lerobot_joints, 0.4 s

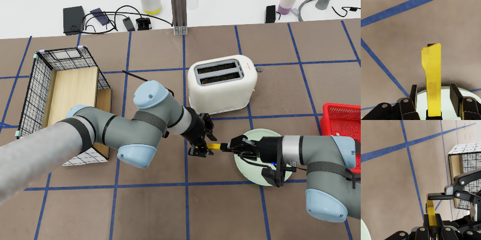R joints 71 -85 148 -150 -31 -183, 402 -125 102, 25 83 -49, 17 46 87, 12. L joints -114 -110 -113 -45 58 -95, 415 -85 85, -16 -48 -87, 95 -31 0, 46. Camera 173 -23 799, 43 4 -90, -2 -100 -6
{"right_j1.pos": 71.4, "right_j2.pos": -85.4, "right_j3.pos": 148.4, "right_j4.pos": -150.3, "right_j5.pos": -30.8, "right_j6.pos": -183.4, "right_grip.pos": 13, "left_j1.pos": -113.9, "left_j2.pos": -109.7, "left_j3.pos": -112.8, "left_j4.pos": -44.9, "left_j5.pos": 58.4, "left_j6.pos": -94.9, "left_grip.pos": 52}

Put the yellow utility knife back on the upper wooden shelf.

{"right_j1.pos": 71.4, "right_j2.pos": -85.4, "right_j3.pos": 148.3, "right_j4.pos": -150.2, "right_j5.pos": -30.9, "right_j6.pos": -185.3, "right_grip.pos": 0, "left_j1.pos": -113.9, "left_j2.pos": -109.7, "left_j3.pos": -112.8, "left_j4.pos": -44.9, "left_j5.pos": 58.5, "left_j6.pos": -94.9, "left_grip.pos": 0}
